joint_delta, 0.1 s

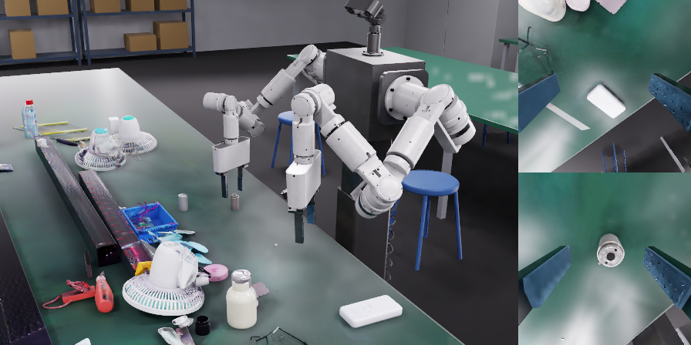R joints -50 76 60 -98 35 124 98, 384 -258 72, -1 0 -100, -86 -50 1, 74. L joints -142 -66 124 -107 -64 131 -16, 409 420 229, -6 -3 -100, -64 -76 6, 94. Camera 991 1675 880, -32 -88 -34, -94 34 0

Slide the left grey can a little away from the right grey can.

R504492482507513484512478
